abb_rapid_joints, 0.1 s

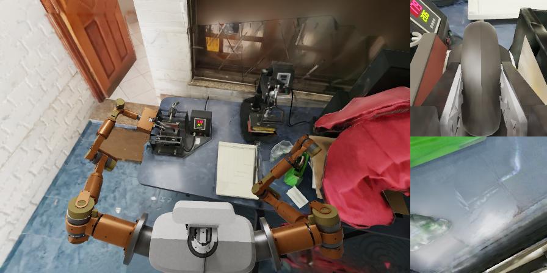R joints 141 -107 -36 -109 -50 129 79, 429 -464 147, 0 -2 -100, -72 69 -1, 84. L joints 27 70 -62 -31 -113 86 90, 654 276 183, -10 -91 -40, -99 10 1, 16. Camera -140 -3 1265, 56 1 -83, 4 -100 1
T_ROB_R: MoveAbsJ [140.8,-106.9,-35.6,-109.5,-50.2,128.9,78.9], vmax, fine, tool0;
T_ROB_R: g_MoveTo 83.8;
T_ROB_L: MoveAbsJ [27.1,70.3,-61.7,-31.4,-112.6,86.5,89.9], vmax, fine, tool0;
T_ROB_L: g_MoveTo 15.9;

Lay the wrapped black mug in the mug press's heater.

T_ROB_L: MoveAbsJ [26.4,71.0,-61.4,-29.4,-112.4,86.8,91.1], vmax, fine, tool0;
T_ROB_L: g_MoveTo 0.0;
